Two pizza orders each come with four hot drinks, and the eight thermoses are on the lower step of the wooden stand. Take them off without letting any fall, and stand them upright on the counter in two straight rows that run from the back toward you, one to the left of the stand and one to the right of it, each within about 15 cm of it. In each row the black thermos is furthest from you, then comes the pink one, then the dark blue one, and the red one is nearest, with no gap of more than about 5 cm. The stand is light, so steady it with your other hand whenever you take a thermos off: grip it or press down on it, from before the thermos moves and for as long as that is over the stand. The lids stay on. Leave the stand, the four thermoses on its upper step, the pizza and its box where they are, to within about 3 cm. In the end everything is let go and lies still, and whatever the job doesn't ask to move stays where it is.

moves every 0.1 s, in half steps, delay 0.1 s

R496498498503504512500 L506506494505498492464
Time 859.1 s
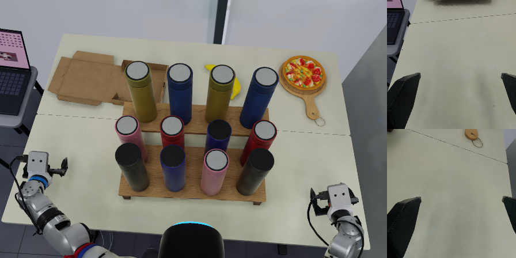C563 R605733315500550586597477513082e578715241 L396742339498550587599512496082e431709272

R492496499505506522500 L513512487511496483464
R486490495510506531500 L530516476521498479478
R480484495514504533500 L546512471529502478495
R474480494516496529500 L556506464529506486500
R467478492516492525500 L556492464528506492500
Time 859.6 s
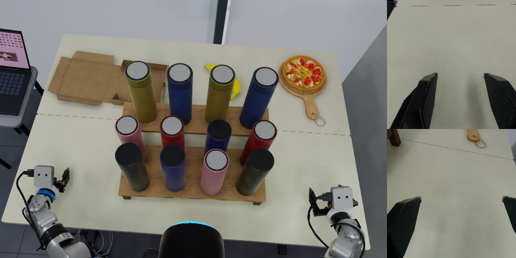C563 R603732314495546589599493509082e577716240 L402750332504544590600501496047e432718261

R469478492515490517500 L546484469524506498500
R463472490517486513500 L546486467518504499500
R457468489517480509500 L549494461514502499500
R455464489518478507500 L549494459512502501500
R451460489518476505500 L551492458510502501500
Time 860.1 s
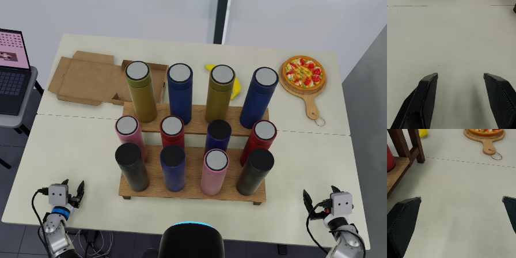C563 R595727312480534592598503520082e575718237 L416753321510534593600498491046e437726244

R445458488516476505500 L551494454508500501500
R445458488516476503500 L551492456506500502500
R441454486514474503500 L553492458
R439452486514474505500 L557492458
R441452486512474505500 L559498458
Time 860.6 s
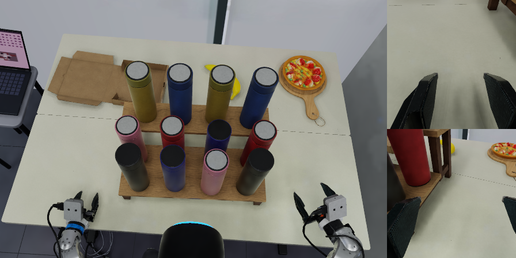C563 R583718309463523590593502537082e574718234 L429753311510531594599498490046e445728231

R439450486510474505500 L561496460
R435448484506472506500 L566496462502498502500
R435448486504472504500 L564496466
R439452488502474502500 L560494474502496502500
R447458492500478502500 L553494482502496504500
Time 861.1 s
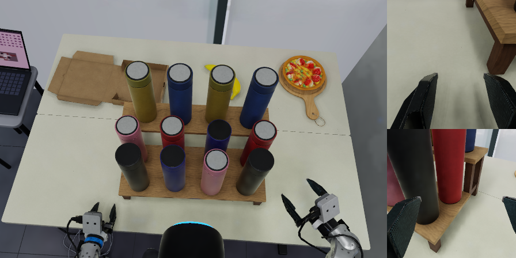C563 R572708307448518583585502553082e575717234 L441753304509530595600498491046e453728221

R453464493500480502500 L547496485502496502500
R462470495500484502500 L537498487
R472476496500488502500 L529500488502496502500
R478480497500490502500 L523500490
R482484497500492502500 L519502491
